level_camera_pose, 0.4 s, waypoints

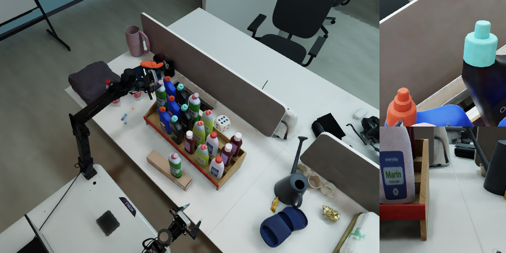R 28 1190 262, 73 3 68, 68 -2 -73, 88. L -151 982 887, 85 30 44, 30 40 -86, 28. Camera 1364, 0 85 53, 100 -1 0
R507797316573503568568498427088 L462745472585530544530540414028

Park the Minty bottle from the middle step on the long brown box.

L453742464574531560547540421000
